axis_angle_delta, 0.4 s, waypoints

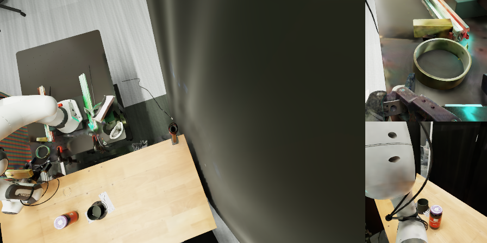R 167 -211 0, -82 23 -52, 26 96 0, 87. Camera 492 629 1258, -23 7 -97, 28 96 0

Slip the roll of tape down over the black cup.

position: -0.6 -0.5 0.3; rotation: -0.15 -0.93 -0.34 0.2; gripper: 8.8
